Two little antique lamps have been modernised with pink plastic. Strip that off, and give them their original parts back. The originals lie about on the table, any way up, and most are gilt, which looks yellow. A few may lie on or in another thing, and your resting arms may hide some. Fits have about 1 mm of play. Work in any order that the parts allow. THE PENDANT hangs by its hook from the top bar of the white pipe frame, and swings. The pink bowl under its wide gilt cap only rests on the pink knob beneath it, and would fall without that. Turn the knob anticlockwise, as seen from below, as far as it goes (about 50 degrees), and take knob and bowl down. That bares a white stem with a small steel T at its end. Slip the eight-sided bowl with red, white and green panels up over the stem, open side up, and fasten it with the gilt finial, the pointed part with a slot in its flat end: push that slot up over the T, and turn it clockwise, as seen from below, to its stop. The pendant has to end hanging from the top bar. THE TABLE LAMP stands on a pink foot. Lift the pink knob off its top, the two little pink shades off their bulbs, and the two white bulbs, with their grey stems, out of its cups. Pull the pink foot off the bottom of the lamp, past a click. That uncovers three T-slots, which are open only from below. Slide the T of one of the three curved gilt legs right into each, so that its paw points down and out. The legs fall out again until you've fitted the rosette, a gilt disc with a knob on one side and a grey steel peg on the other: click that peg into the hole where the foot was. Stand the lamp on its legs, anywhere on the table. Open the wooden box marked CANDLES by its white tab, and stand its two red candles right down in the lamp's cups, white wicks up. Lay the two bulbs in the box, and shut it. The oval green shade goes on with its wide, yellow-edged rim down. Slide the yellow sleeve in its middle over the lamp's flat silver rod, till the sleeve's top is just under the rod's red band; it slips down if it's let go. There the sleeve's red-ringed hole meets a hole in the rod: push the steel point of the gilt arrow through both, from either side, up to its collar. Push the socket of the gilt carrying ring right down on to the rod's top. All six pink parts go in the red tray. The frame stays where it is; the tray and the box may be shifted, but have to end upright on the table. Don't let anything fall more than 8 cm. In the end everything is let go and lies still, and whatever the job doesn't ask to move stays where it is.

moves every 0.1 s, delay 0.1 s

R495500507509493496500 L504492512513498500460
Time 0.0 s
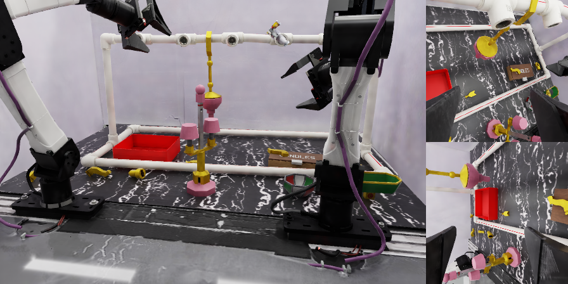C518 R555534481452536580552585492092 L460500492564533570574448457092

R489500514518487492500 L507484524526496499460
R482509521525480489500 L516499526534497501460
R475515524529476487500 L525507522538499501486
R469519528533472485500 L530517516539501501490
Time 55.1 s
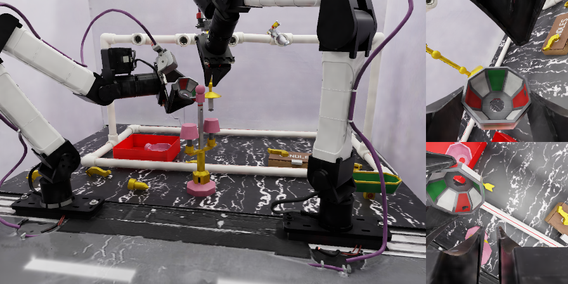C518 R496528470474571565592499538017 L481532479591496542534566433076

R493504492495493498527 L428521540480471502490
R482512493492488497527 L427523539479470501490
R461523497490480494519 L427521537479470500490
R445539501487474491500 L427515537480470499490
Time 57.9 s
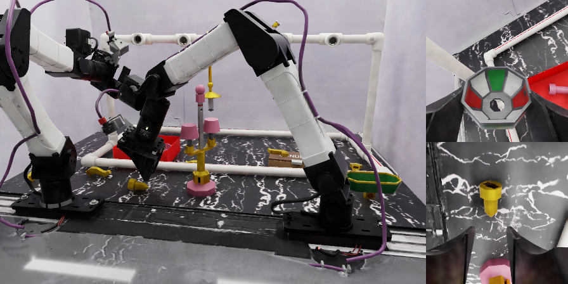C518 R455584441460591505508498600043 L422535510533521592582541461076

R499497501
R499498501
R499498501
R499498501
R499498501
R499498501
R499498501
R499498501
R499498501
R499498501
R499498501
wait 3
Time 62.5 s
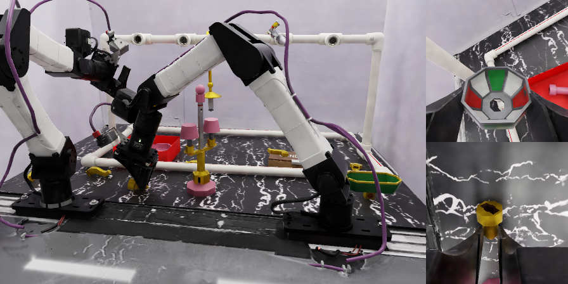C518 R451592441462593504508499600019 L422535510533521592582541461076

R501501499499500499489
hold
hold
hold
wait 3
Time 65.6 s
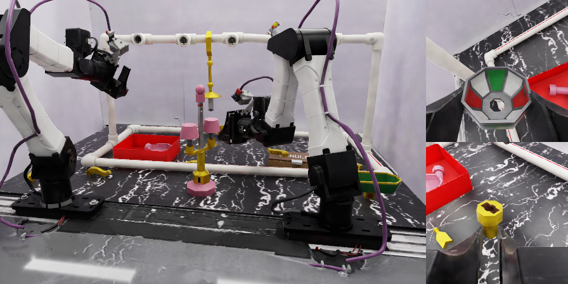C518 R505574500435509575576505565019 L422535510533521592582541461076

R508464503514504506490 L504493501504503500490
R508468502512503504490 L508486502507505500490
R508473501510503503490 L522486502511512499490
R508475501509503503490 L536487500513519497490
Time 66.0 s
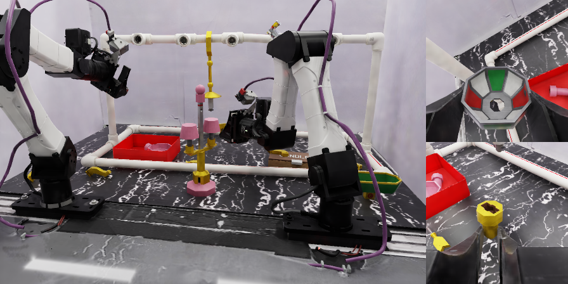C518 R506572501436503576576505564019 L422534510534519592582542461076

R507475502509503503490 L554506499509527496490
R506476503509502503490 L568523500503533495490
R504478503508502502490 L577535503497534493490
R502484502505501502490 L578540505493534492490
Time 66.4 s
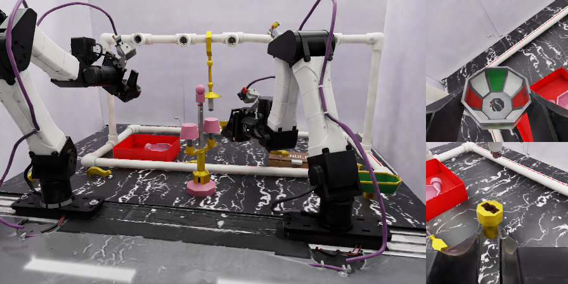C518 R508569501437498578578503563019 L436538511553513584574542447076

R500493500 L579535506492532490490
L579529508491531488490
R499505499 L582519512494531487490
R499506499 L584509516497530486490
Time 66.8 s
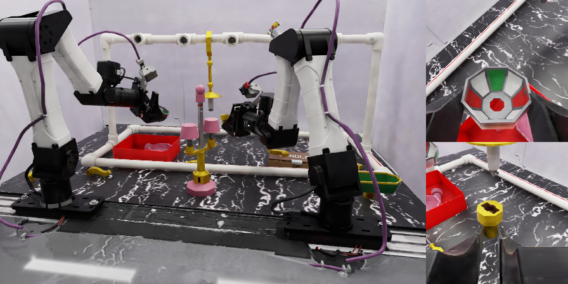C518 R508565502438493578578501562019 L458558513576520562557525422076

R499506500 L583502511499530483490
R499505500 L581499504498529481490
R499505500 L574494501496527478490
R499505500 L568490502495526475490
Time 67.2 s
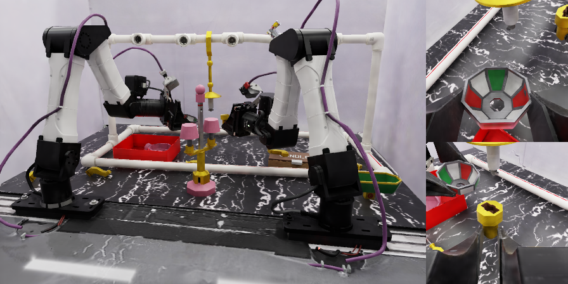C518 R508565502438494578578501562019 L482565517591512539538513408076

R499505500 L552490504494520478490
R499505500 L537493505493516483490
R499505500 L521482501495511489490
R499504500 L512470499498507493490
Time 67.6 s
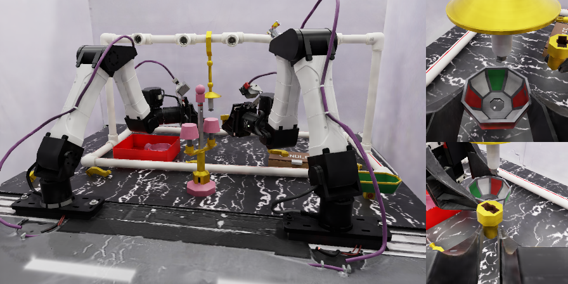C518 R508565502438494578578502562019 L497568520597496523523499403076

R499503500 L507464498501505495490
R499502500 L505462498502504497490
L505458499504503497490
L505457500505502497490
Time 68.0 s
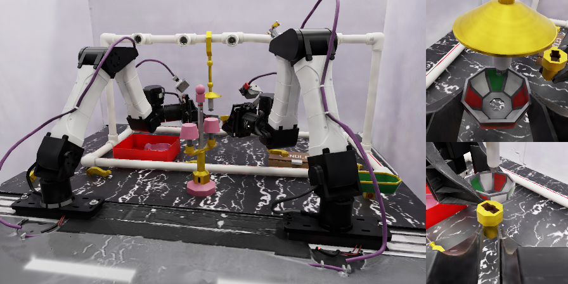C518 R508566502438495578578502562019 L498564520598493520520496402076

L505465500504502498490
L505476500
L505484500
L505487500
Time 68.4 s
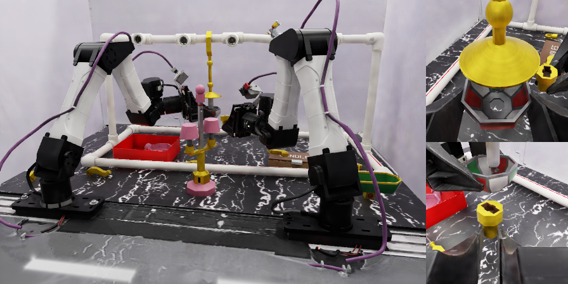C518 R508566502438495578578502562019 L498557520598490519519500402076

L505486500
L504486500
L503488499
L502493499
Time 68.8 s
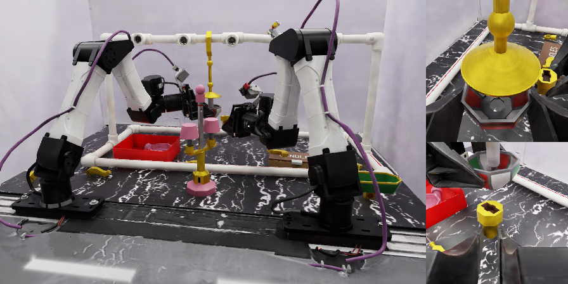C518 R508566502438495578578502562019 L499555520598491518518499402076

hold
L500503500
L500504500
L499504501
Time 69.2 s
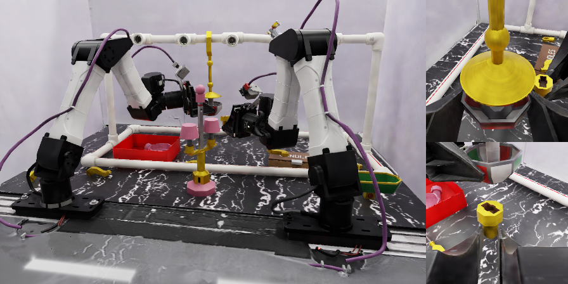C518 R508566502438495578578502562019 L499553520598490517517500402076

L499503501
L499503501
L500503500
L500503500
L500503500
L499503501
L500503500
L500503500
L500503500
L500503500
L500503500
L500502500
L500502500
hold
L501500500
L501499500
L501498500
L502497499
L502496499
L503495499
L503494499
L502494500
L501494500
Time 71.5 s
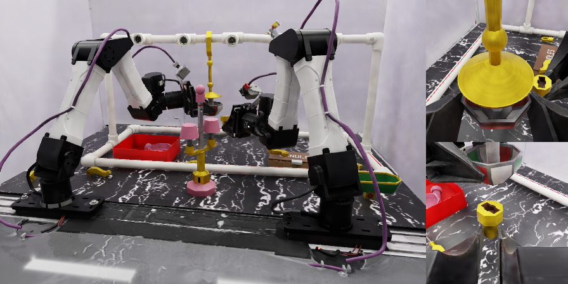C518 R508566502438495578578502562019 L500553519598490517517500401076

L501494501
L501494501
L500494501
L500492501
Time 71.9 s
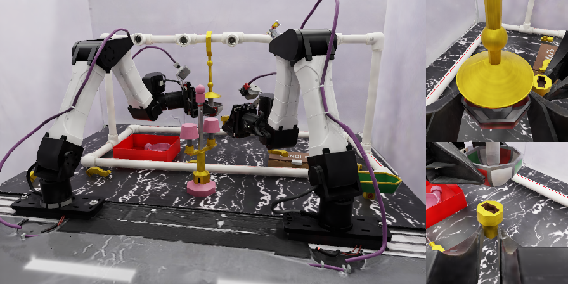C518 R508566502438495578578502562019 L500553519598491517517499401076

L500491501
L500491501
L500491500
L500494500
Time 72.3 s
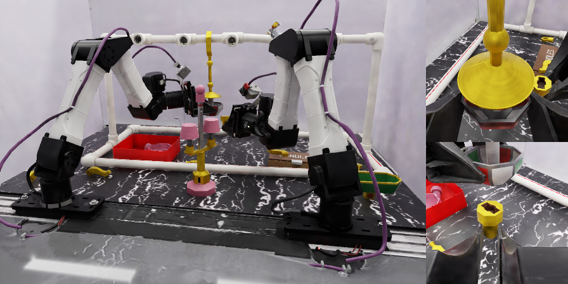C518 R508566502438495578578502562019 L500553519598491518518498402076

L500497500
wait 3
L501500501
L501499502
L501498501
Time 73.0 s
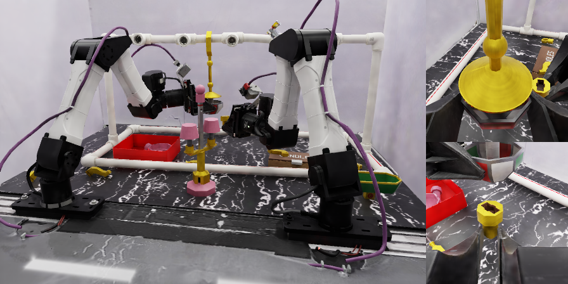C518 R508566502438495578578502562019 L500551519598490518518499402076

L500499501
L500500500
L500499500
L500498500
L500497500
L500496499
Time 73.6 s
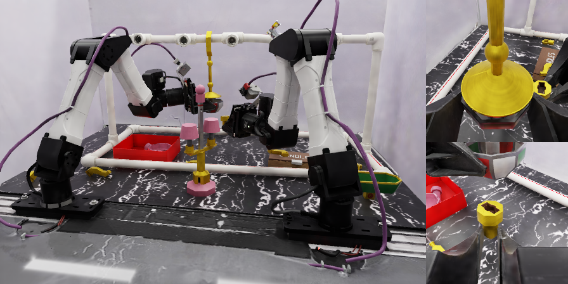C518 R508566502438495578578502562019 L500550520598490517518500402076

L500495499
L500494499
L499493499
L499492500
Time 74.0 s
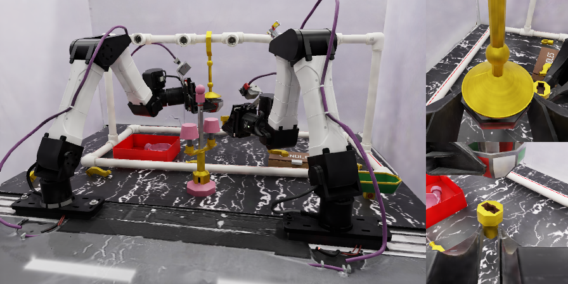C518 R508566502438495578578502562019 L500550520598490518518499402076

L500491500
L500490500
L500488500
L500488500
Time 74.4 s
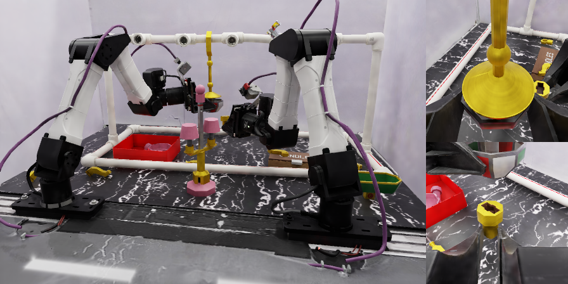C518 R508566502438495578578502562019 L500550520598491518517498402076

L499488500
L500489500503500499490
L500488500503500498490
L500488500503500498490
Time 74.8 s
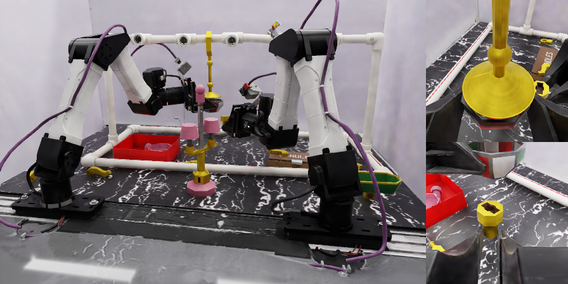C518 R508566502438495578578502562019 L500550519598492518517497402076

L500488500503500498490
L500488500504500498490
L500500500500500500490
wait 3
L500502499501500499490
L500504499
L499506498503500499490
L499508498504500498490
L499508498504500498490
L499508498504500498490
L499509498503500498490
L499510498
L499512498
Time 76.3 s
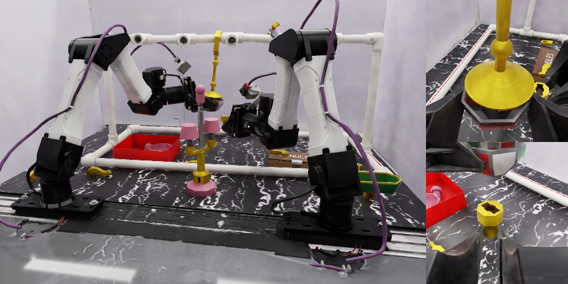C518 R508566502438495578578502562019 L500549520598491518517499402076

L499513498
L499513498
L499513499
L500513499
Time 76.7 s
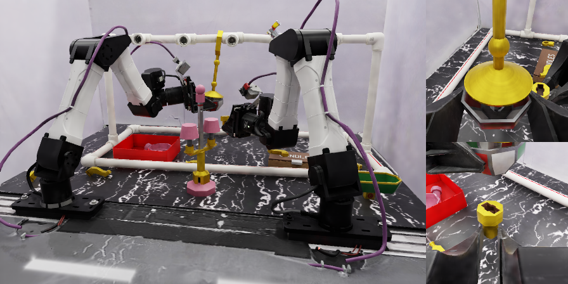C518 R508566502438495578578502562019 L500549519598488517518503402076

L500512499496500502490
L500514500494500503490
L499516500493500503490
L499516500493500503490
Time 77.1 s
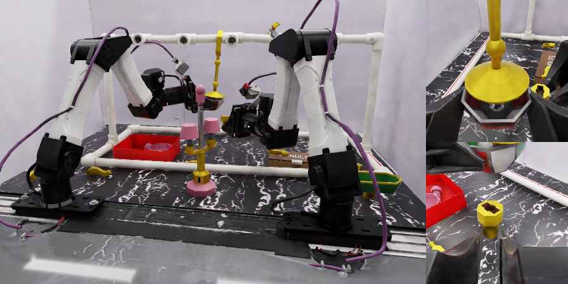C518 R508566502438495578578502562019 L500548519598486516517505402076

L499516500494500503490
L499515500494500503490
L499515500494500503490
L499515500494500503490
L499514500494500503490
L499514500495500503490
L500513500495500503490
L500513500495500503490
L500513499495500503490
L500513499495500503490
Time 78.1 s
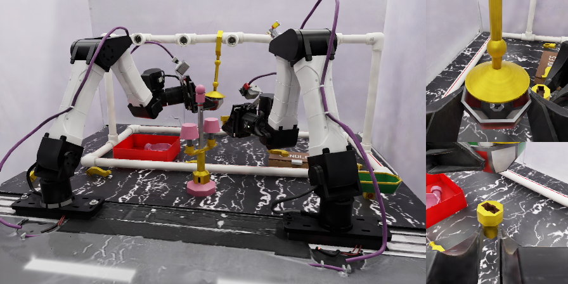C518 R508566502438495578578502562019 L500548519597485517518505402076

L500513499495501503490
L499513499495501503490
L499513499495501503490
L500513499495501503490
L500513498495501503490
L500513498495501503490
L500513499495501503490
L500513499495501503490
L500513499495501503490
L500513499495501503490
L499513499495501503490
L500513499495501503490
L500513499495501503490
L500513498495501503490
L500513499495501503490
L500513499495501503490
L500513499495501503490
L500513499495501503490
L500513499495501503490
L500513499495501503490
L500513499495501503490
L500513499495501503490
L500513499495501503490
L500513499495501503490
L500513499495501503490
L500513499496501503490
L500513499495501503490
L501513499495501503490
L502513499495501503490
L502513498495501503490
L503513498495501503490
L503513498495501503490
L503513498496501503490
L502513498496501503490
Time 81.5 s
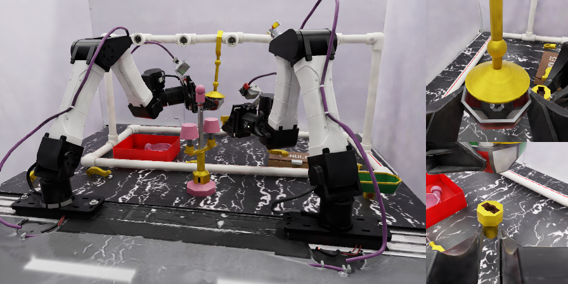C518 R508566502438495578578502562019 L500548519597485518519504402076

L502513498496501503490
L502513499496501503490
L501513499496501503490
L501513499496501503490
L501513498496501503490
L501511499495501503490
L502510499495501504490
L502507499495501504490
L502505499495501504490
L502502499495501504490
L502500499496501503490
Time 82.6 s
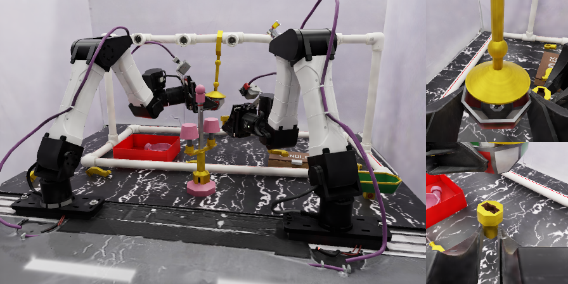C518 R508566502438495578578502562019 L501548519597486519519503402076

L504499499496501503490
L505498498497502502490
L507498498498502502490
L508498498498502502490
